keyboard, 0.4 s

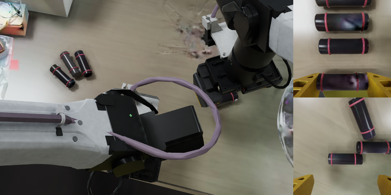R 173 645 300, -1 100 3, 94 -1 33, 75. L -1 677 188, 3 97 23, 98 2 -21, 50. Camera 703, 4 92 40, 100 -4 0

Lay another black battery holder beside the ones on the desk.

R> x1 L> f1 x7
